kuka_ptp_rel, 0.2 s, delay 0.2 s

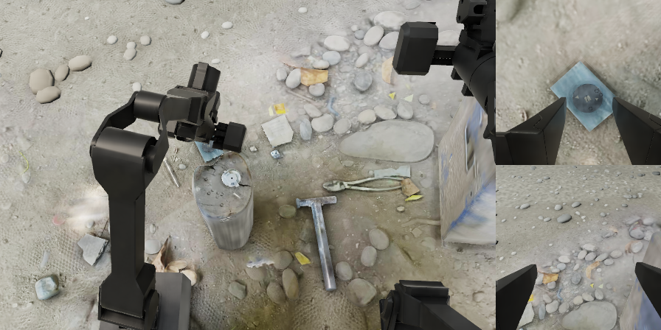R joints -1 69 80 -42 1 0, 359 -239 383, 86 -3 -51, -3 -100 1, 86. L joints -13 127 66 -18 0 0, 390 144 -54, 20 -5 -98, -22 -98 0, 39. Camera -39 28 881, 36 2 -93, 3 -100 -1

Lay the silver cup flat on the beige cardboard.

L: PTP_REL {A1 -0.04, A2 -0.04, A3 0.00, A4 0.11, A5 0.00, A6 0.02}
L: GRIP(41.4)
